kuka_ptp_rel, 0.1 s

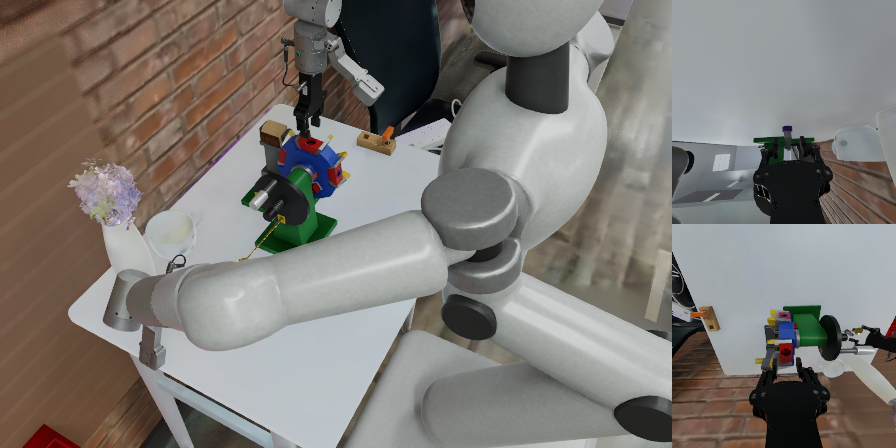R joints 126 23 -127 -94 17 -34 64, 413 -88 261, 4 0 -100, -2 100 0, 34. L joints -78 38 126 -49 116 24 59, 471 207 38, -1 -71 -71, 100 -1 0, 39. Camera -76 710 983, 32 -60 -73, -88 -47 0

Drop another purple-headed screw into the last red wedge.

R: GRIP(33.7)
L: PTP_REL {A1 0.13, A2 -0.12, A3 0.00, A4 -0.07, A5 0.08, A6 -0.07, A7 -0.36}
L: GRIP(38.6)
